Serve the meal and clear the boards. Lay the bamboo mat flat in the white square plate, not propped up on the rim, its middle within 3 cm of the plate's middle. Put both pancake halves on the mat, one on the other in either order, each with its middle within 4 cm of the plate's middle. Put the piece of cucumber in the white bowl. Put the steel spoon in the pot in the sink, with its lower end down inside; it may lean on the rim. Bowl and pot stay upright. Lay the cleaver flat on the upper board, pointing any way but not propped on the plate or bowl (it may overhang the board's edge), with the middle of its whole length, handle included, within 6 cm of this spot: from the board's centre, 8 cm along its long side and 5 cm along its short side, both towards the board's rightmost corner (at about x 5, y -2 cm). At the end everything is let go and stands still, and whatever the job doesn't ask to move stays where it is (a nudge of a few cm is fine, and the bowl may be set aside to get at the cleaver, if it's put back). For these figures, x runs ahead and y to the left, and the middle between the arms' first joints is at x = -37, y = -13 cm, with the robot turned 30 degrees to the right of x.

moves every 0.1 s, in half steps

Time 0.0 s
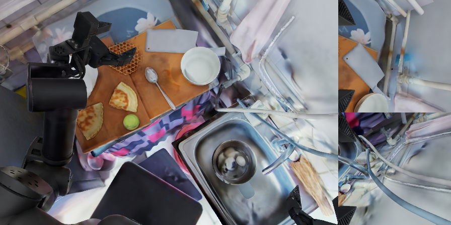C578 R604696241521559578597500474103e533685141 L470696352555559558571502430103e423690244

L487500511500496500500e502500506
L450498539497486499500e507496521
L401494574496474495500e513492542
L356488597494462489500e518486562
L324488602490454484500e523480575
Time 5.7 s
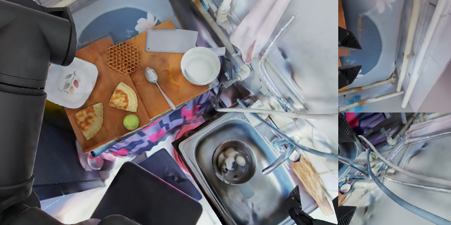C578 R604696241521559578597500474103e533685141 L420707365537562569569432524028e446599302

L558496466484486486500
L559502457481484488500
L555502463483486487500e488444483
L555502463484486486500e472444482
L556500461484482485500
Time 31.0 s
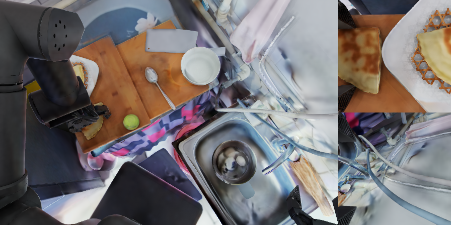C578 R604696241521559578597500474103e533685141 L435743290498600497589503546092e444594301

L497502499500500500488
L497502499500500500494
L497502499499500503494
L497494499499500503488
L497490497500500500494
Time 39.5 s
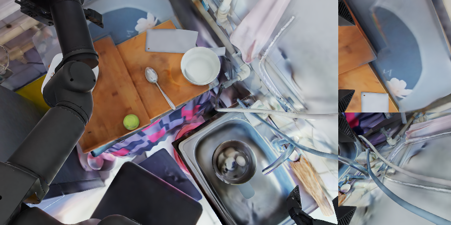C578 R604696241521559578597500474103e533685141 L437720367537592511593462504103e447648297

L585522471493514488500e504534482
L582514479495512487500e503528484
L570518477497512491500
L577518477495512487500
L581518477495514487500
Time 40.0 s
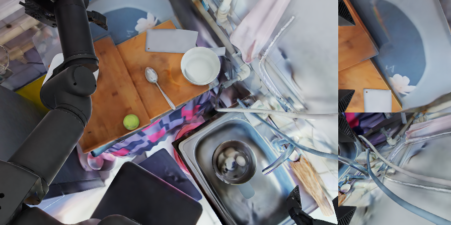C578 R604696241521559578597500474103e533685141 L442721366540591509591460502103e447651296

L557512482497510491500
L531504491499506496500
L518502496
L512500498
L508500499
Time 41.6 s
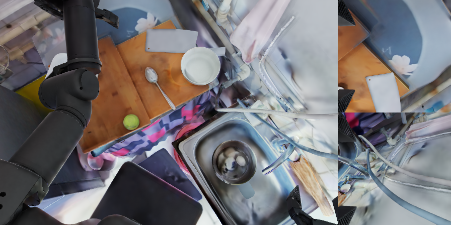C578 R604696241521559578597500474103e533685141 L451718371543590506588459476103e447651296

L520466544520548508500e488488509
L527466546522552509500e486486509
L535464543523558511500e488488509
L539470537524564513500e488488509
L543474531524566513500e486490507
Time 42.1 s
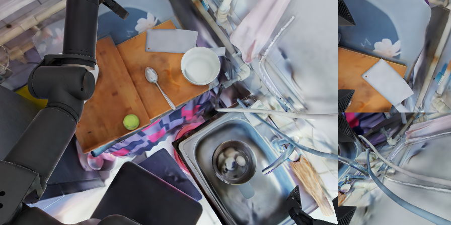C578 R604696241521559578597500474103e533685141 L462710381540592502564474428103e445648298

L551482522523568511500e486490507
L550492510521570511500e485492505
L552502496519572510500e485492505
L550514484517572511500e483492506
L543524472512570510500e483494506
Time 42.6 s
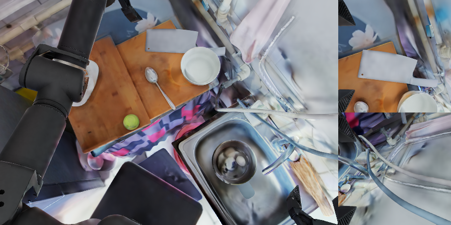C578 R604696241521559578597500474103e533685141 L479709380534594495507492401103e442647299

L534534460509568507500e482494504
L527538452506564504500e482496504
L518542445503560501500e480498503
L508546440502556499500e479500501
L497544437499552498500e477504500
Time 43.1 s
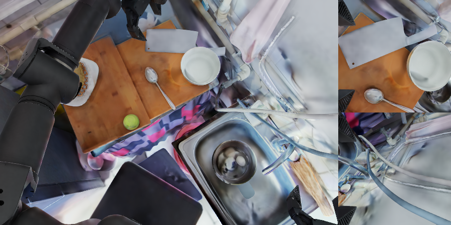C578 R604696241521559578597500474103e533685141 L488718367529594482457496410103e438647299

L488546432497546497500e477504500
L483540434496540495500e476504498
L475536437495536493500e476504498
L473534442493530492500e480502499
L469528450494524494500e485502499
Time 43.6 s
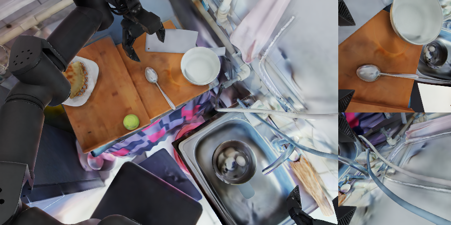C578 R604696241521559578597500474103e533685141 L487728348527590466426497433103e433648299

L470520458495520493500e482502498
L474514465495516493500e482502498
L473514472496512495500e487502498
L481506482499508496500e489500500
L487502492e492498501
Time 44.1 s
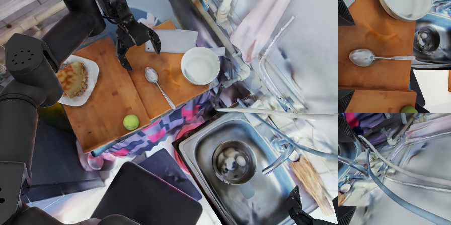C578 R604696241521559578597500474103e533685141 L483731340528587460418500442103e429649298

L493502498e500498500
L494500502e507500502
L497498503
Le509500501
Le509500501
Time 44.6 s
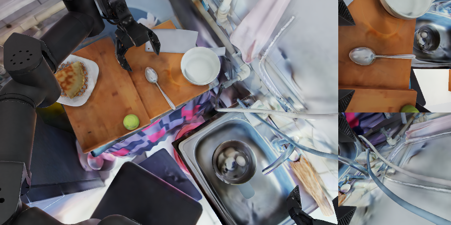C578 R604696241521559578597500474103e533685141 L482731340528587460418500442103e428649298

Le509500501
L500504500500500500486e515502501
L504510499500502500486e523504500
L510522492499502498466e537508497
L516526490499500498472
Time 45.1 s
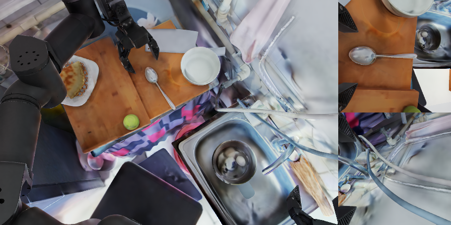C578 R604696241521559578597500474103e533684141 L482734340528587460418500443080e432650298

Re511492483 L516536486500500500470
Re512490481 L518542481500502500483e554516489
R504502494 L516538479498502501490e547514489
L514530484e533510492
L508516493
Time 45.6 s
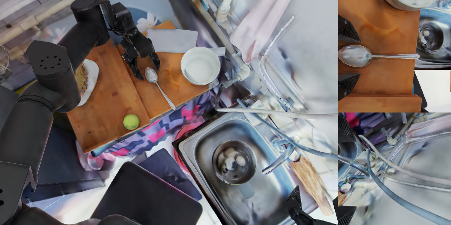C578 R604697240521559578597500474103e534684139 L485742336527588460418500443057e440652296

L508506497
Re510492486 L506500500499500498460
Re510492486 L504500499499500498460
L504500499497502499460
L504502499498502501460
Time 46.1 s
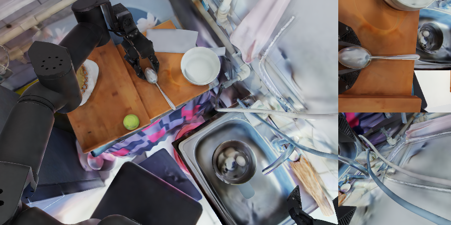C578 R604696240521559578597499474103e536683138 L485742336528588460418500443041e441653296

L502502499498502501460
L502500499498500501460
R481498511503490501491 L502486499
R464496524503482503491 L502470499
R451498530504474505478 L503442503
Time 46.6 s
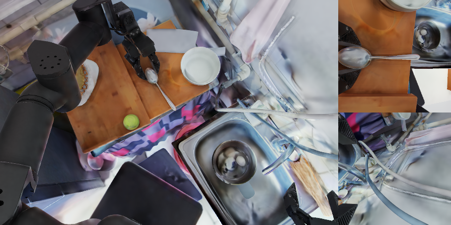C578 R599696243514558580598501482096e537682136 L487739336527587458418498443041e438652297

R445496537506470504482 L498424505501500497490e374474511
R457498528505476502488 L489426500e400474506
R455500529506478504482e526488484 L502430499497500499490
R450500531506474504485e533486486 L514432493494500500490
R456502526503476503488 L522432496
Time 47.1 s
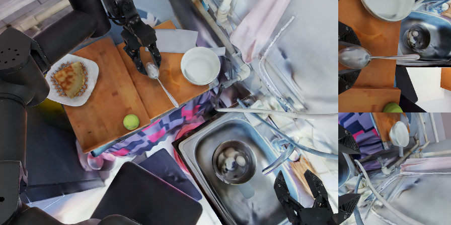C578 R587695251494554584600504505069e543680134 L488723334527585456418497443041e422646299

R454500527504476505482 L533442492495500498490
R452494532506474504485 L547448483490500497490
R453494534506474504489 L558450479490500497490
R450496537506478504489 L562452478492500496490
R445496541505480502492 L564454477492500496490
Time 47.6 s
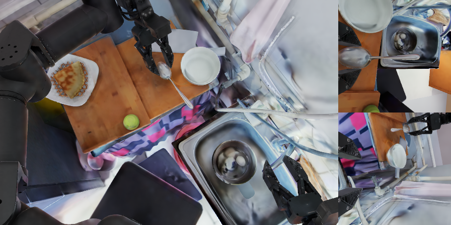C578 R575694259475550583597507525050e549680136 L500712329529581449418493442041e425644300

R439494543505478502494 L563454475490502497490
R463494528503486503500 L541468485495502498490e522480509
R462496531503488503500 L533476490497500497490e516478509
R450496539503486503500 L525478493496500499490
R439496548503484503500 L535472490
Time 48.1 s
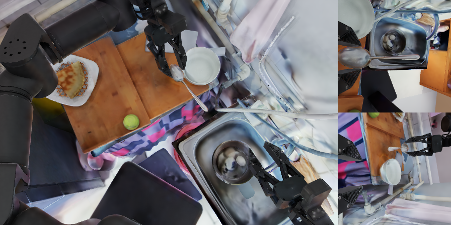C578 R563693268462547580592508538046e553681142 L509705325530578445418491443041e429641302

R463496533503492501500 L526480490
R463496533503492501500 L511488496
R451496541503488501500 L503496501
R439494550503484501500 L501496502
R463496533503490501500 L501496502e504486505
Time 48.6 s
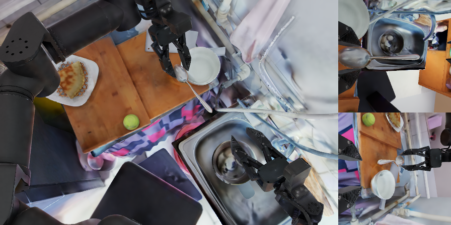C578 R551693277454545577588509547046e556683150 L512704324530577444418491443041e431640302

R465496532503492501500 Le504484505
R460500536503492501500 L496498506
R454496538504490501500
R464498530503492501500
R476498521503494501500
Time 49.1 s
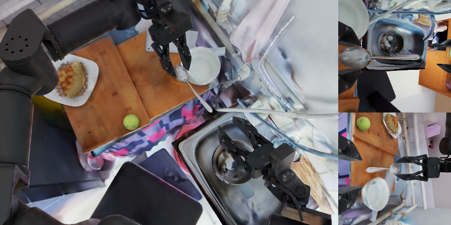C578 R542692284449543574584509553046e558685157 L512703324530578444418491444041e431639302

R482500519
R483502519500498500500
R485502516500496500500
R490502514
R491500512 Le504486505
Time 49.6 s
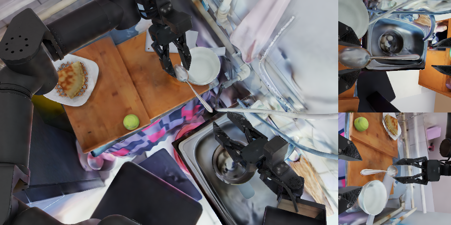C578 R539693287447543573583508555046e558685160 L512703324531577444418492443041e431638303

R489500510 Le504486505
R491502510501498502500 L497500503
R491502510
R493500509 L499502498
R494498506 L499502498
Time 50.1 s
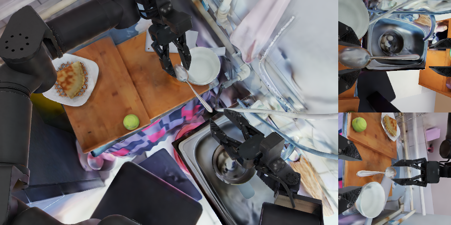C578 R537693289446542573582509556046e558686162 L511703324530578444418491444041e431637303

hold
hold
hold
hold
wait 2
R491510510
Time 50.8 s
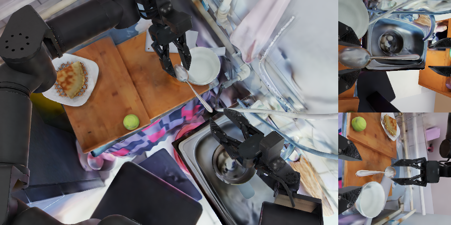C578 R537693289446542573582509556046e558686163 L512703324530577444418491443041e431636303

R484518521
R486514516
R490510514
R491512516
R488512515
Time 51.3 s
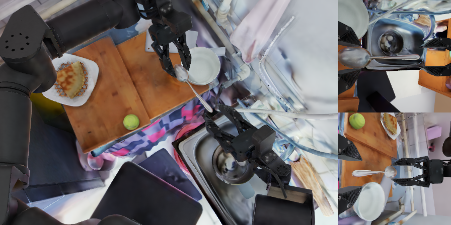C578 R533697293446542573582509556046e556687166 L512703324530577444418491443041e431636303

R490508512
R493506511
R496504506
R498504505
R496504508e509496501
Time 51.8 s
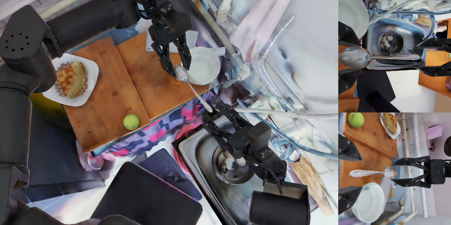C578 R532699296446542573582509556046e556687167 L512703324530577444418491443041e431636303

R495506508e511496502
R496504506
R497502503
R499500503
R499502503502500499460
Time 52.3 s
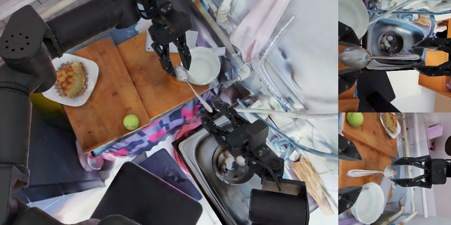C578 R531699297446542573582509556042e557686168 L512703324530577444418491443041e431636303

R499500503502500499460
R500502500500500500463
R499502498500500500483
R499502498500500500486
R499502498500500500486
R502502499500500500486
hold
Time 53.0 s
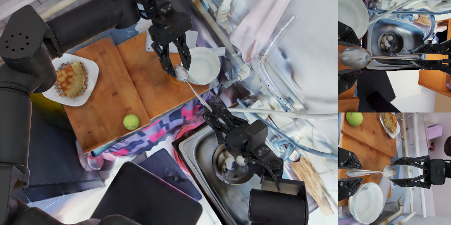C578 R531699297446541573582508556015e557687168 L512703324530577444418491443041e431636303

hold
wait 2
L500500500498500501526
L500500500498500501526
L500502500500500500524
L502502495500502500511
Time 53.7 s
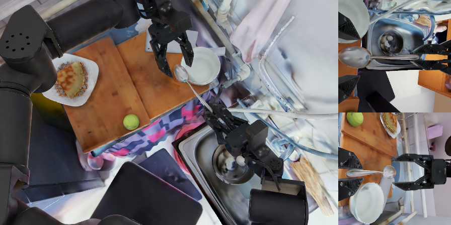C578 R531700297446542573582509556015e557686167 L512703325530577444418491443065e431636303

hold
hold
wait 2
R513502476492504496490 L490482512
R530506453485510495490 L482464526
R538510440482514492490 L475464520507498502506
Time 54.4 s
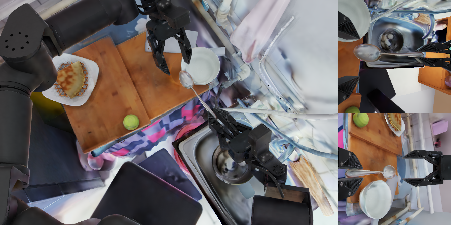C578 R535701291451548572585510552015e558686164 L509700326529578444418490444066e430635303

R537514438482514492490 L468478505515496505506
R535514438485512493490 L457488494515498507505
R532526442485514493490 L461498486513498508506
R528538441482514492490 L465510481513498508505
R522542443483512493490 L470514475513500508500
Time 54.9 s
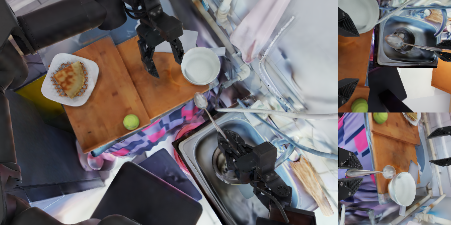C578 R543707276463562569591511539015e558684155 L501700323525586455419492442075e417630303

R520546448485510495490 L470514475513500508505
R516554450485510495490 L470512475513498506500
R515560448485512493490 L470514475513498506500
R507538466490508495490 L477508485508498505500e475484494
R505538466489506498490 L481508483508500505500e479484495
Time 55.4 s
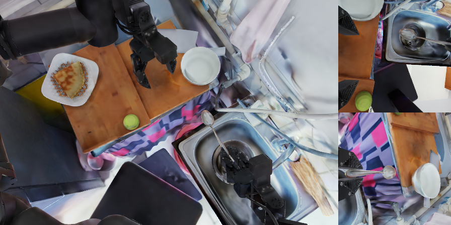C578 R547719266472571564595510530015e555682146 L496703317520591463420493440079e408628300

R513546459488508496490 L477510483511498507500
R513558448485510495490 L472512474513498506500
R509540465490508495490 L479508484508500504500
R509540465488508496490 L479508482508500504500
R510548458486508497490 L475512479511498507500
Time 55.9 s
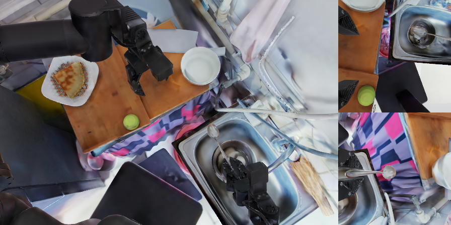C578 R551729256480578559597509522015e553681141 L490706312516595472421495439079e402626299

R509556448485510495490 L471514472512498509500
R506540464490508497490 L481508483508500504500
R504540464489506498490 L481508483508500504500
R510548458486508497490 L476514481511498507500
R513560448483510495490 L473516472511498507500
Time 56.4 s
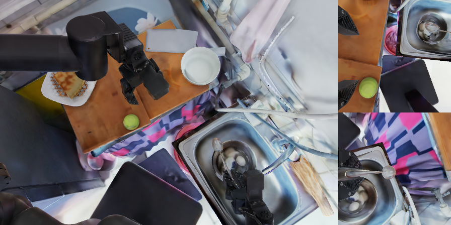C578 R554739248487584552599506515015e550680137 L486709308511597480421496439079e399625297

R504540464490508497490 L481508482508498504500
R505542466490508497490 L481508482508498504500
R510552462488508496490 L475514479510498505500
R513564453483510495490 L469518468511500507500
R513566466488508496490 L469518468511500507500
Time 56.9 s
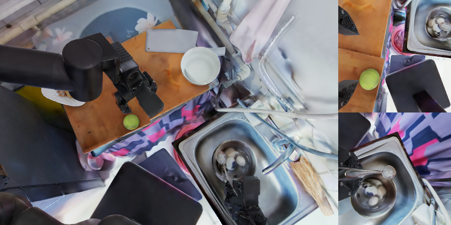C578 R558751238494590544600503507015e546679134 L480713302507599489422498437079e395625295

R513572478490508497490 L469518467509500507500
R515574482490506497490 L469518468509498507500
R514572491491504499490 L475516471508498505500
R516564498495504498490 L480512475
R516556503497504497490 L482510481503500503500
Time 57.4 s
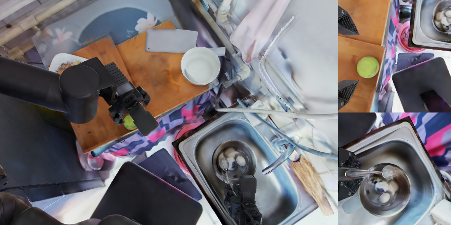C578 R562768234499593538600501501015e544681137 L474716296502600496422499437079e394626294

R509546501 L485508488
R505528502497502499490 L490506491
R504522501 L491504493503498501500
R506522504 L489506493
R504524501498502501490 L490506489503500501500
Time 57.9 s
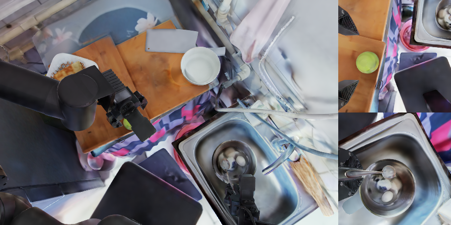C578 R564777234500593536600500500015e543683140 L472718293500600499423500437079e393627293

R503518501 L491504493
R501514504 L493504492
R501512504497500499490 L492504496
R501512502 L492504496501498502500
R501512504 L492502496
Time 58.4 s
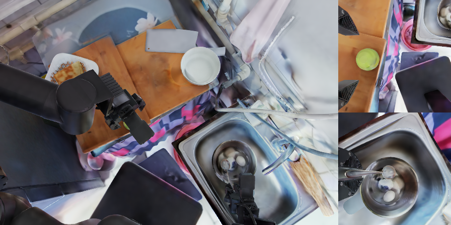C578 R565780234500594534600500499015e544684142 L470719292500600500423500436079e392627293

R503512501 L496502495503500501500
R499508503 L497502497
R499502503 L499502496
hold
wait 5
R504522501 L499516498
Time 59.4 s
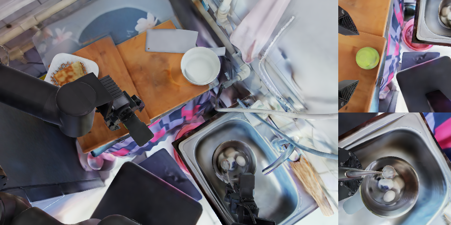C578 R565782235501594535600500499015e544684143 L470719292499600501423500436079e393628293

R510544503 L501530496
R513564500 L498540494
R514570503 L498538494
R510560503 L496532495
R506560504 L499530496
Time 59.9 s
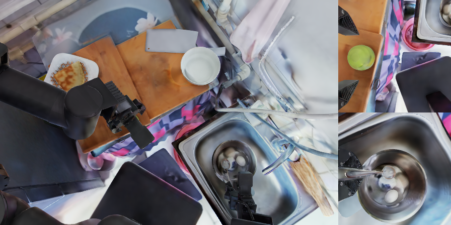C578 R568796236501594535600499499015e544686149 L470727291499600501423500436079e395631293

R504568505 L499534498
R501556502 L499528496
R501536502 L497520497
R501516502 L500512500
R502508499e514498503 L500506500
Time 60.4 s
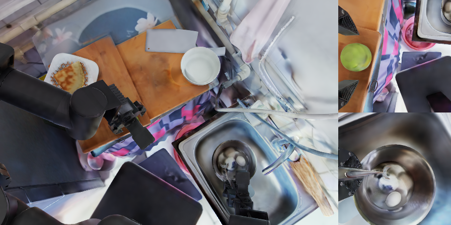C578 R569806236501594534600500499015e544688156 L470732291499600501423500436079e396633294

R500504500500502500526e515496499 L500502500500500500461
R504502499500500500526 L500502500500500500461
R499500498500500500523 L500502500500500500468
R501500496500500500509 L500500500500500500486
L500500500498500501491
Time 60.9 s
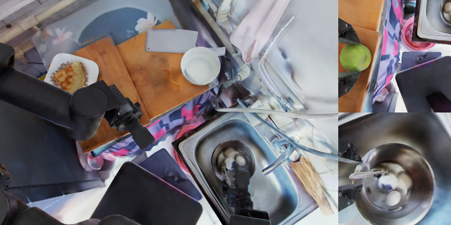C578 R569806236501594535600500498039e546688155 L470733291499600501423500436049e396633294

L500500500498500501491
L500500500500500500492
hold
R499484492 L509480507500496500490
R500468483 L518460515500494500490
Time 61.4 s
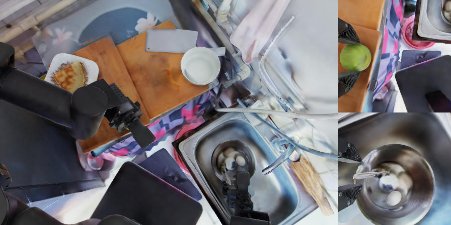C578 R569804235501594535600500498039e546687153 L470731291498600500424498435049e397633294

R500458477 L540452534501488496490
R499454473 L552454545500482494490
R498456477 L550462546500480494490
R499452479 L554466544500480494490
R498444484 L557470545500476494490
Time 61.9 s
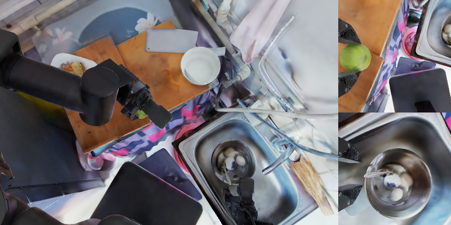C578 R569793230501594535600500498039e547684143 L481722300502600498436500423048e403632298

R499438485 L559472547500476494490
R500434487 L559476547498476494490
R500432489 L560478548498476494490
R501430491 L562478548500476494490
R500432494 L561484546500476494490
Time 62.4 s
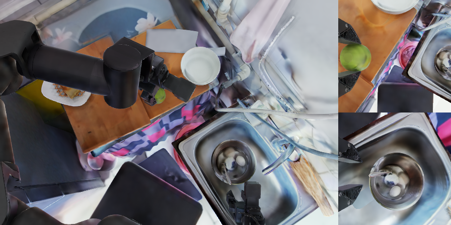C578 R569776227501594534600500498039e548679135 L494717312506600498454501411048e415634301

R500434494 L563488545498478494490
R500434494 L561492546498478494490
R501458496 L540494528499486496490
R501468497 L540496528499486496490
R498468494 L550496539496480495490
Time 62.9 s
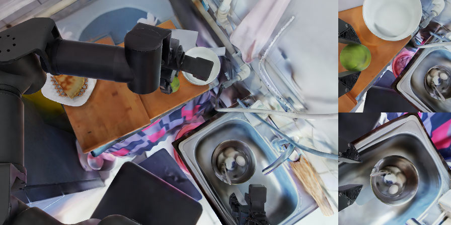C578 R568765226501594535600500498039e549677132 L504716320509600498468501405048e425637302

R501462496 L562492548498476494490
R501476497 L542494529499486496490
R501490497 L544498527499486496490
L550500539499482496490
L561500544498478494490
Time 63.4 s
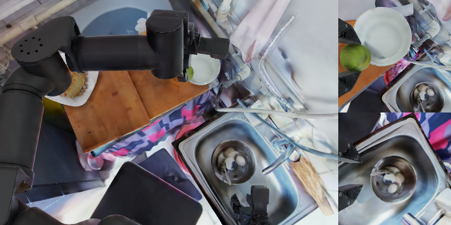C578 R569760226501594535600499498039e549676131 L517716331513599498486500401048e439639302

L555518542498482494490
L552536537499488496490
L537542527497490499490
L527552516499494498490
L517564511
